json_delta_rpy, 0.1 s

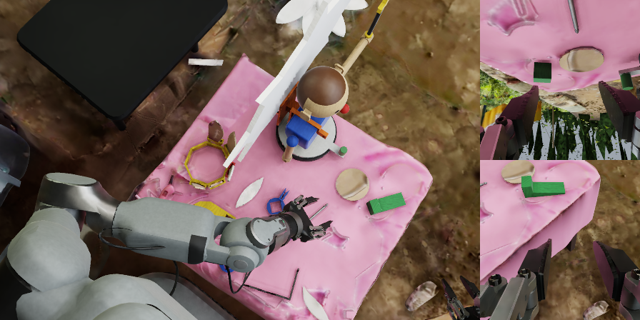R 474 -344 152, 47 56 -68, 76 -64 0, 41. L 428 -32 104, 68 -29 -68, 37 93 -4, 54. Camera 158 -1 1275, 20 16 -97, 64 -77 0

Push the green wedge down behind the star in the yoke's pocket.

{"right": {"grip": 0.40}, "left": {"position": {"x": 7.7, "y": -10.8, "z": -5.2}, "rotation": {"roll": 0.0, "pitch": 0.1, "yaw": -1.7}, "grip": 0.54}}
